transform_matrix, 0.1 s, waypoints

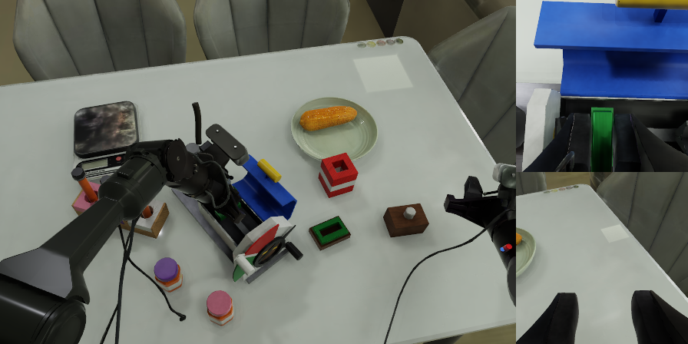R 317 -414 181, 85 -32 -43, -35 -93 -1, 34. L 426 -7 97, 25 -43 -87, -87 -50 0, 12. Camera 13 7 743, 57 -9 -82, -16 -99 0
right matrix: 0.399 -0.355 0.845 0.317 -0.158 -0.935 -0.318 -0.414 0.903 -0.007 -0.430 0.181; gripper: 0.034
left matrix: 0.431 -0.868 0.247 0.426 -0.756 -0.497 -0.426 -0.007 0.492 -0.003 -0.871 0.097; gripper: 0.012

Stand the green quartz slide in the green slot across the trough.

right matrix: 0.393 -0.355 0.848 0.316 -0.157 -0.935 -0.318 -0.413 0.906 -0.008 -0.423 0.181; gripper: 0.035
left matrix: 0.434 -0.866 0.249 0.424 -0.757 -0.500 -0.420 -0.007 0.489 -0.006 -0.872 0.088; gripper: 0.009
